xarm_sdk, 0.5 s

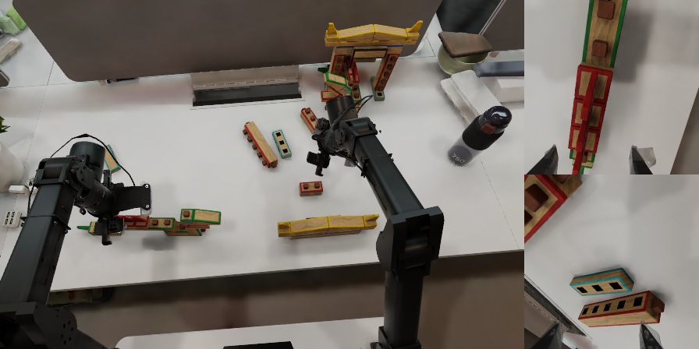R 524 -186 106, 40 28 -87, -89 34 -30, 49. L 340 301 151, 5 -4 -100, -99 -10 -4, 43. Camera 39 -28 903, 46 -1 -89, -7 -100 -2
right.set_servo_cartesian([524.2, -185.7, 106.3, -160.8, 22.9, -103.0])
right.set_gripper_position(474)
left.set_servo_cartesian([339.6, 301.3, 150.7, -177.5, -2.3, -84.1])
left.set_gripper_position(419)

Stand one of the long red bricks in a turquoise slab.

right.set_servo_cartesian([575.0, -251.2, 73.6, -180.0, 30.0, -157.1])
right.set_gripper_position(477)
left.set_servo_cartesian([339.6, 301.3, 150.9, -177.6, -2.4, -84.1])
left.set_gripper_position(432)
